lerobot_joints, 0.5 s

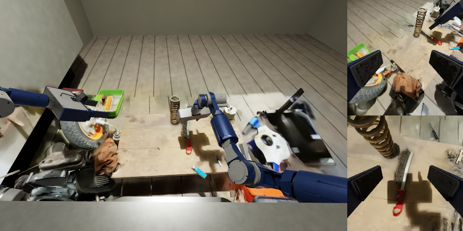R joints -55 119 103 -55 -30 62 -5, 674 -90 121, 44 6 -90, 20 -98 3, 85. L joints -111 -65 104 -128 -45 92 5, 561 312 323, 52 -46 -72, -68 -73 -3, 86. Torso joints 113. Base. Camera 118 -2 781, 67 0 -74, 0 -100 0
{"right_j1.pos": -55.3, "right_j2.pos": 118.7, "right_j3.pos": 102.7, "right_j4.pos": -55.5, "right_j5.pos": -29.9, "right_j6.pos": 62.3, "right_j7.pos": -5.4, "right_grip.pos": 99, "left_j1.pos": -110.7, "left_j2.pos": -64.7, "left_j3.pos": 103.5, "left_j4.pos": -127.5, "left_j5.pos": -44.7, "left_j6.pos": 91.6, "left_j7.pos": 5.0, "left_grip.pos": 100, "t1.pos": 112.8, "forward.pos": 0.0, "left.pos": 0.0, "turn_left.pos": 0.0}

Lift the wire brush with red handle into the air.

{"right_j1.pos": -72.8, "right_j2.pos": 114.5, "right_j3.pos": 83.8, "right_j4.pos": -68.7, "right_j5.pos": -27.8, "right_j6.pos": 65.7, "right_j7.pos": 14.8, "right_grip.pos": 100, "left_j1.pos": -110.7, "left_j2.pos": -64.7, "left_j3.pos": 103.5, "left_j4.pos": -127.5, "left_j5.pos": -44.7, "left_j6.pos": 91.6, "left_j7.pos": 5.0, "left_grip.pos": 100, "t1.pos": 112.8, "forward.pos": -0.3, "left.pos": -0.2, "turn_left.pos": 0.0}
